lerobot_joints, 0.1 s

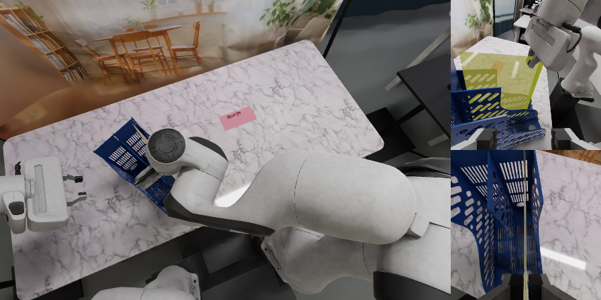R joints 46 -21 -6 -153 -9 147 71, 344 62 305, 24 14 -96, 36 -93 -4, 4. L joints -25 -32 53 -141 -22 98 149, 347 293 369, -4 -78 -62, -97 -11 21, 44. Camera 81 -16 986, 33 -14 -93, -38 -92 0
{"right_j1.pos": 45.7, "right_j2.pos": -21.4, "right_j3.pos": -5.9, "right_j4.pos": -152.7, "right_j5.pos": -9.0, "right_j6.pos": 147.1, "right_j7.pos": 70.7, "right_grip.pos": 5, "left_j1.pos": -24.6, "left_j2.pos": -31.7, "left_j3.pos": 52.7, "left_j4.pos": -141.1, "left_j5.pos": -22.3, "left_j6.pos": 97.6, "left_j7.pos": 148.6, "left_grip.pos": 57}

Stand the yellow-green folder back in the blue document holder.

{"right_j1.pos": 47.1, "right_j2.pos": -21.0, "right_j3.pos": -8.5, "right_j4.pos": -152.9, "right_j5.pos": -5.9, "right_j6.pos": 147.9, "right_j7.pos": 66.6, "right_grip.pos": 0, "left_j1.pos": -24.6, "left_j2.pos": -31.7, "left_j3.pos": 52.7, "left_j4.pos": -141.1, "left_j5.pos": -22.3, "left_j6.pos": 97.6, "left_j7.pos": 148.6, "left_grip.pos": 58}
